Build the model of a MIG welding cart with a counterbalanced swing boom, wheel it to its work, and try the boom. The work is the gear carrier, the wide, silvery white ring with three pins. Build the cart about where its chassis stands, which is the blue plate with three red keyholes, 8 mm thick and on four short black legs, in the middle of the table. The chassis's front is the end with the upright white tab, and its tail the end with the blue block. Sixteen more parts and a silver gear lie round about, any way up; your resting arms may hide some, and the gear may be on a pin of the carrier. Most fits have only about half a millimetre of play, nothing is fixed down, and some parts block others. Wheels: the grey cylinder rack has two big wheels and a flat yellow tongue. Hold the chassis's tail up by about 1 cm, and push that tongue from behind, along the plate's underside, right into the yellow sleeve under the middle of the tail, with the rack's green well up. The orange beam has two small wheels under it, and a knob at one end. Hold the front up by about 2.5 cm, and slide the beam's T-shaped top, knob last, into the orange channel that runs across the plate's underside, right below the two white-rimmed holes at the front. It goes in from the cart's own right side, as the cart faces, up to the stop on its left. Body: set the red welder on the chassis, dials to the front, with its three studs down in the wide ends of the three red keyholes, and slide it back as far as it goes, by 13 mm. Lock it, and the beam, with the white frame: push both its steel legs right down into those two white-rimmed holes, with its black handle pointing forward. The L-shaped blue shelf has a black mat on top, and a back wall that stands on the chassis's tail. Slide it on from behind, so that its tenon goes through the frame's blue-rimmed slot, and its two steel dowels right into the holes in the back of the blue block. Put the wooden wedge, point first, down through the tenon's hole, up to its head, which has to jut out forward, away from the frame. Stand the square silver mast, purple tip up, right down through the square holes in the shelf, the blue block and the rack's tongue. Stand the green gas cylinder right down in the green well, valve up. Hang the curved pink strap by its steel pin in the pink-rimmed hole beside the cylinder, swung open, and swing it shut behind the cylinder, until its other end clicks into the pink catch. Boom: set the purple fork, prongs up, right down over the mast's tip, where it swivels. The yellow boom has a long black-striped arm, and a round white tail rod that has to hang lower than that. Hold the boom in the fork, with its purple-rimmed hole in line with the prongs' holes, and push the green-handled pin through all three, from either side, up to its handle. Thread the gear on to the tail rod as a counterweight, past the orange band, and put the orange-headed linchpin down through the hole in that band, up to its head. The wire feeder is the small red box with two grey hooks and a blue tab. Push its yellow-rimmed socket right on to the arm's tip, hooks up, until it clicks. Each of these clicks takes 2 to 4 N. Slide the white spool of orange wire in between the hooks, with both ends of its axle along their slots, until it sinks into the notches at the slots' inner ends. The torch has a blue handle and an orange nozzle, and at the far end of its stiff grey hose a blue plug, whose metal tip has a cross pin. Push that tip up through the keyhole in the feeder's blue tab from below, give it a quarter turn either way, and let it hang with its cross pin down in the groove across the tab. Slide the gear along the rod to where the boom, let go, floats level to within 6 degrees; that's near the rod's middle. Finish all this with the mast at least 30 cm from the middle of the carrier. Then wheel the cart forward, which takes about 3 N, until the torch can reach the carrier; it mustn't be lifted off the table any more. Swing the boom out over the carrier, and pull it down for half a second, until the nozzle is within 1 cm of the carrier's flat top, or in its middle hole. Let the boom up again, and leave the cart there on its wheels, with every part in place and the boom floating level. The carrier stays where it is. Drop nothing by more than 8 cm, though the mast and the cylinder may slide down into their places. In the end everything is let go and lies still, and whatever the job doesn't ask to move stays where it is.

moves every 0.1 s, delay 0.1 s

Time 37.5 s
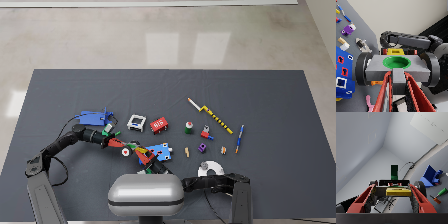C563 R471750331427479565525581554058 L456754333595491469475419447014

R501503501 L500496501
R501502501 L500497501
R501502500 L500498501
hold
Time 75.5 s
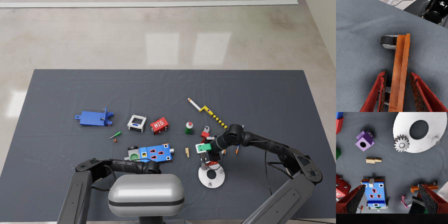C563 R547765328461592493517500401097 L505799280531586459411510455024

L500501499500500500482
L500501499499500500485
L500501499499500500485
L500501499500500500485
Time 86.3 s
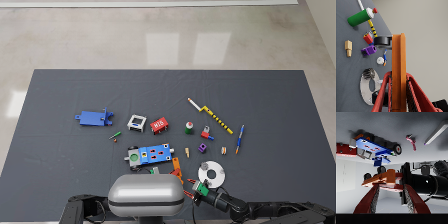C563 R523759292421540547449499414046 L517759308569511571534408482015

R495504504
R496504504
R496503504
R497503504
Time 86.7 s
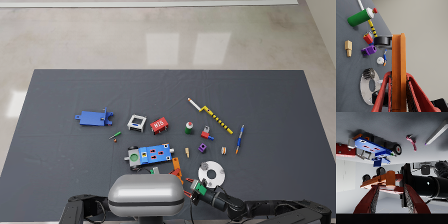C563 R521760293421540546449499414046 L517759308569511571534408482015

R497503503
R498503503
R498503503
R498503503
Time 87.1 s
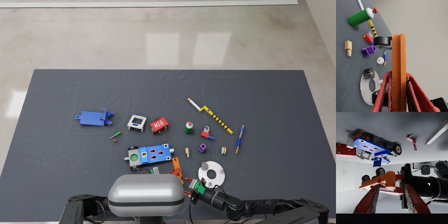C563 R520761294421540546449499414046 L517759308569511571534408482015

R498503503
R498503503
R498503503
R498502502
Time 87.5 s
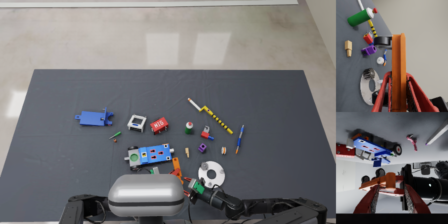C563 R519761294421540546449499414046 L517759308569511571534408482015

R498502502
R498503503
R498503503
R498503503
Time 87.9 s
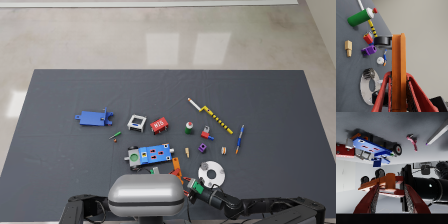C563 R518762295421540546449499414046 L517759308569511571534408482015

R498502503
R499502502
R500502502
R501502502500500499460
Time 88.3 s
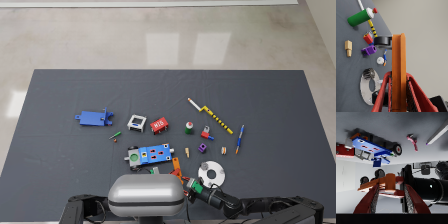C563 R518762295421539546449498414046 L517759308569511571534408482015

R501502501500500499460
R500501501500500500468
R499501500500499500483
R500501500500500500483
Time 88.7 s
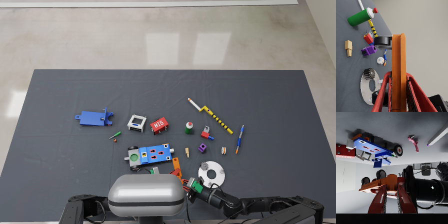C563 R518762296421540547449499414018 L517759308569511571534408482015

R500500500500500500483
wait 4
L500500500500500500514
L500500500500500500512
L500500500500500500510
